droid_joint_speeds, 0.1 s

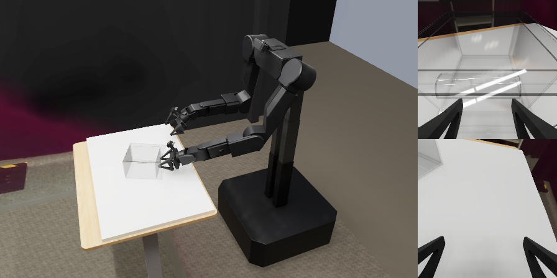R joints -5 8 0 -86 1 1 34, 606 -264 69, 84 -8 -53, -1 -99 14, 99. L joints 31 4 -21 43 6 -7 -3, 731 2 53, 85 -41 -34, -43 -90 0, 60. Torso joints 60. Base. Camera 1065 1463 1208, -31 -76 -56, -93 38 0

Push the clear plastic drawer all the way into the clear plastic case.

[0.00, 0.00, 0.00, 0.00, 0.00, 0.00, 0.00, 0.01, -0.30, -0.15, 0.00, 0.72, 0.00, 0.00, -0.15, 0.38, 0.000, 0.000, 0.000, 0.00]
